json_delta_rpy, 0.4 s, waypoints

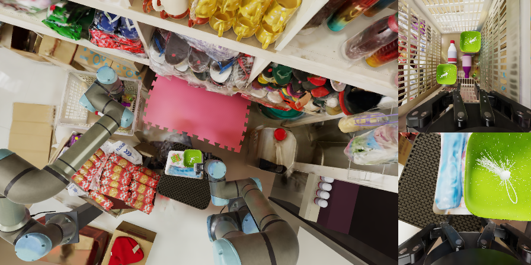R 259 -302 371, 0 9 -100, 100 -7 0, 76. L 664 131 418, -7 10 -99, 97 -22 -9, 37. Camera 366 -223 1629, 6 -4 -100, -8 -100 4

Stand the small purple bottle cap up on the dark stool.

{"right": {"position": {"x": -0.2, "y": 0.0, "z": -0.2}, "rotation": {"roll": -0.1, "pitch": 0.0, "yaw": 0.0}}, "left": {"position": {"x": -3.9, "y": 8.6, "z": -76.6}, "rotation": {"roll": 0.0, "pitch": 0.2, "yaw": -0.1}, "grip": 0.41}}
